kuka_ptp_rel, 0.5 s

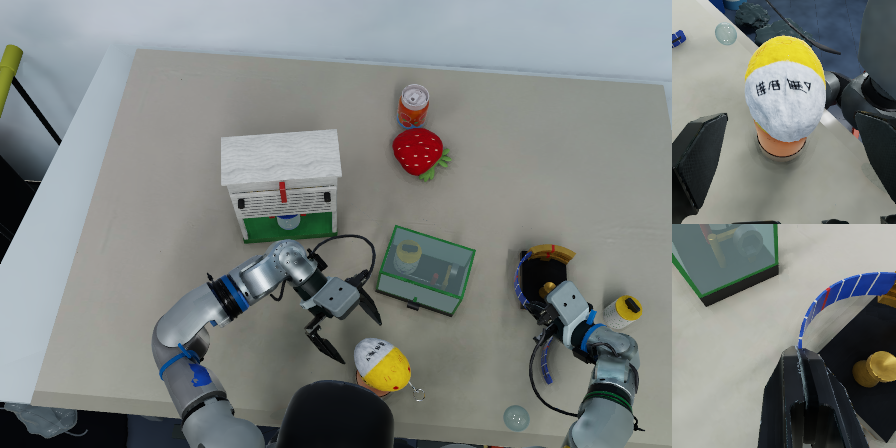R joints -46 -78 60 41 67 -8 62, 310 -315 67, 59 54 -60, 69 -72 4, 2. L joints -72 57 -60 2 -49 6 -79, 208 -11 154, -55 -68 -49, -78 62 2, 81. Camera -34 12 1058, 44 3 -90, 7 -100 1

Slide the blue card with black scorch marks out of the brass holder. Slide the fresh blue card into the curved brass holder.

R: PTP_REL {A1 -0.21, A2 0.01, A3 0.27, A4 0.05, A5 -0.09, A6 -0.06, A7 -0.35}
R: GRIP(0.0)
L: GRIP(81.8)
